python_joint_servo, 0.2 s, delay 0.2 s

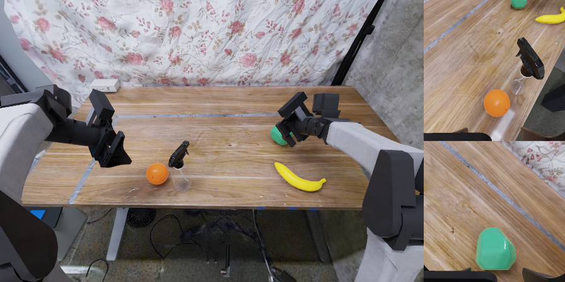R joints -5 118 91 -11 -19 -43, 560 -268 101, 76 26 -59, 55 -74 38, 72. L joints 18 104 101 -70 45 66, 390 282 189, 42 -60 -68, -82 -57 0, 73. Camera 19 23 632, 68 1 -73, 0 -100 -1
right.servo_j([-0.083, 2.055, 1.582, -0.199, -0.331, -0.743])
right.gripper.move(0.072)
left.servo_j([0.318, 1.816, 1.761, -1.219, 0.781, 1.152])
left.gripper.move(0.073)

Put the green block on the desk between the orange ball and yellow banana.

right.servo_j([-0.058, 2.176, 1.638, -0.096, -0.310, -0.734])
left.servo_j([0.318, 1.816, 1.761, -1.219, 0.783, 1.151])
left.gripper.move(0.074)
